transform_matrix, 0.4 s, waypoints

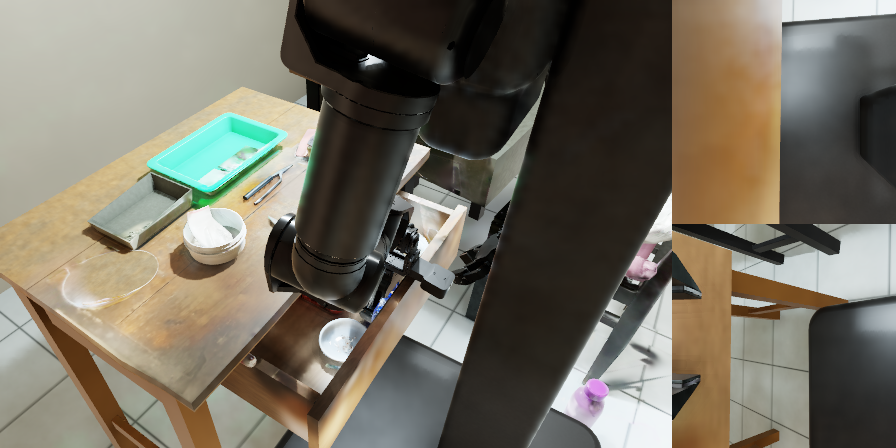R 16 -190 -140, 66 -1 -75, 2 100 0, 57. L 125 -37 -178, 5 0 -100, 0 100 0, 92. Camera -166 576 642, 41 -63 -66, -84 -54 0
right matrix: -0.749 0.019 0.663 0.016 0.014 1.000 -0.013 -0.190 -0.663 -0.001 -0.749 -0.140; gripper: 0.057
left matrix: -0.999 0.005 0.054 0.125 0.005 1.000 0.004 -0.037 -0.054 0.004 -0.999 -0.178; gripper: 0.092

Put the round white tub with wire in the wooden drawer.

right matrix: -0.749 0.019 0.662 0.017 0.013 1.000 -0.014 -0.190 -0.662 -0.001 -0.749 -0.139
left matrix: -0.999 0.006 0.054 0.126 0.005 1.000 -0.007 -0.030 -0.054 -0.006 -0.999 -0.102
